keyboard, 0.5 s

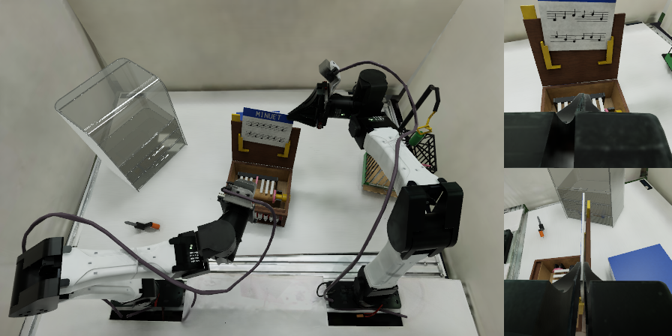R 101 569 490, -99 4 15, 16 20 97, 3. L -10 615 304, 31 0 95, 95 -2 -31, 0. Camera 882, -1 87 50, 100 1 0

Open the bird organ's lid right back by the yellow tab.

R> d3 f1 w1 x3
